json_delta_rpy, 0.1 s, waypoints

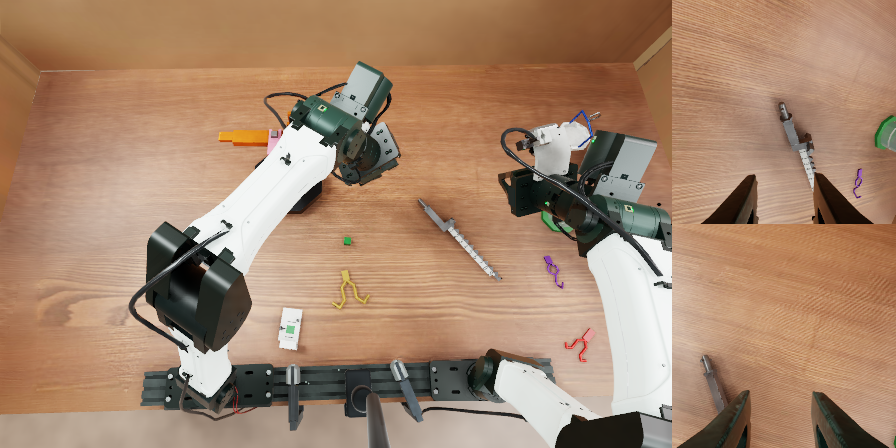R 342 -286 197, 64 16 -75, 24 -97 -1, 30. L 377 -66 177, 17 -49 -86, 27 -81 51, 28. Camera 61 25 785, 32 0 -95, -2 -100 -1

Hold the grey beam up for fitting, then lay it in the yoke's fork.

{"right": {"position": {"x": -0.3, "y": 0.2, "z": 0.0}, "rotation": {"roll": -0.2, "pitch": 0.5, "yaw": -0.2}}, "left": {"position": {"x": -21.9, "y": -70.4, "z": -97.3}, "rotation": {"roll": -8.8, "pitch": 21.9, "yaw": 2.5}, "grip": 0.29}}
